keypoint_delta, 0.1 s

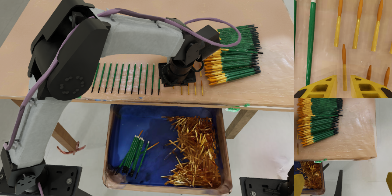R 381 251 329, 4 89 46, 100 0 -7, 94. L 65 541 402, -4 95 32, 100 2 8, 15. Camera 561, -3 84 53, 100 4 0

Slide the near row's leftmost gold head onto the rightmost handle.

R500500500 L500508498505500501496501499
